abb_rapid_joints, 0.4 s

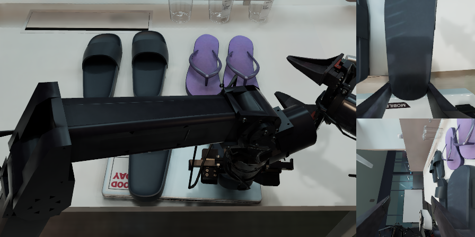R joints -5 64 23 41 -51 89, 317 -185 229, 67 74 -1, -1 0 -100, 86. L joints -71 122 106 -65 -17 -65, 201 -100 94, 29 -4 -96, -5 -100 3, 63. Camera -119 12 674, 62 -1 -79, 0 -100 1
T_ROB_R: MoveAbsJ [-4.7,63.8,23.0,41.4,-51.0,88.7], vmax, fine, tool0;
T_ROB_R: g_MoveTo 86.4;
T_ROB_L: MoveAbsJ [-70.6,121.8,105.8,-64.8,-17.0,-65.5], vmax, fine, tool0;
T_ROB_L: g_MoveTo 62.9;

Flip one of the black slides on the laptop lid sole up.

T_ROB_R: g_MoveTo 87.8;
T_ROB_L: MoveAbsJ [-70.4,121.9,106.0,-66.9,-17.2,-65.7], vmax, fine, tool0;
T_ROB_L: g_MoveTo 87.4;
